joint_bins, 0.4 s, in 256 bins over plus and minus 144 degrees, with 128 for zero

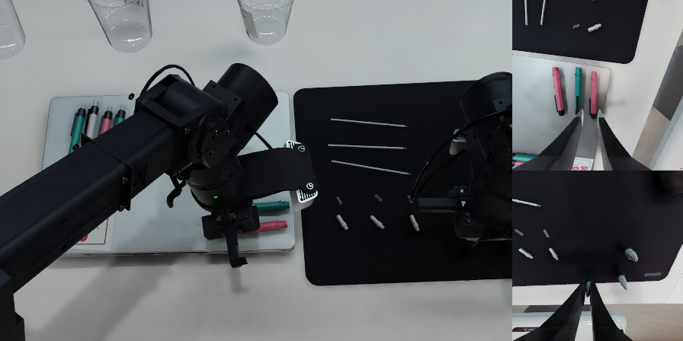R joints 11 97 71 -62 0 14, 299 -241 52, -2 0 -100, -4 -100 0, 9. L joints -38 115 94 -62 5 44, 321 40 66, 2 -16 -99, -99 -15 1, 22. Camera -3 4 849, 44 1 -90, -1 -100 -2

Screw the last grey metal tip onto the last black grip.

128 128 127 129 128 128 0 128 128 128 128 128 128 59
